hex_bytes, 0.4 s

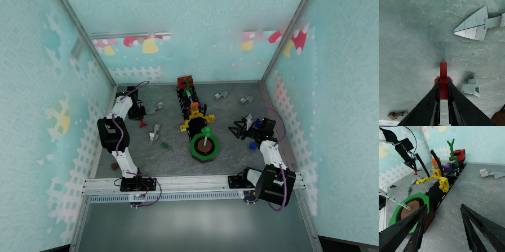R 238 797 434, -75 33 57, 65 25 71, 60. L -323 875 532, 0 100 8, 95 -3 30, 12. Camera 953, -1 88 48, 100 1 0

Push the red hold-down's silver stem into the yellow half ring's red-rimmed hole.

8008008008008008005CF98AAE44C64CC92D8EBFFF
